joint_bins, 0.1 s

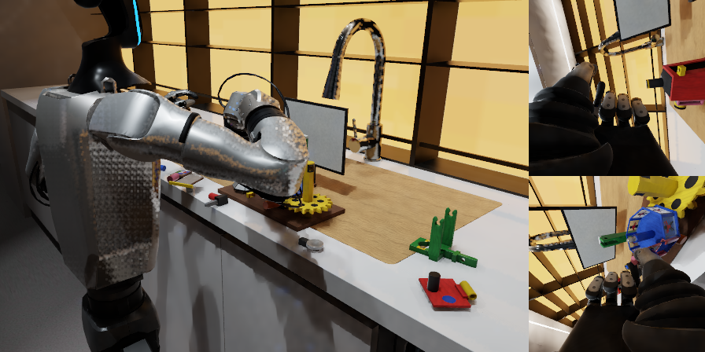R joints -55 -54 40 -28 -66 -30 31, 315 -23 139, 69 -12 -71, -16 -99 1, 12, tips -4 -82 140, -3 -110 140, 3 -82 91, 19 -84 92, 32 -91 85. L joints 9 41 15 -18 -29 -7 10, 317 246 205, 61 -71 34, 69 69 21, 24, tips -2 83 137, -2 122 139, 6 89 85, 19 95 84, 32 100 78. Camera -221 -670 378, 60 73 -33, 77 -64 0

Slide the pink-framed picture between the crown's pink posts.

128 128 128 128 128 128 128 0 128 128 128 128 128 128 128 128 128 128 128 128 128 128 128 128 128 128 128 128 128 128 85 128 128 128 128 128 128 128 128 128 128 128 128 128 128 128
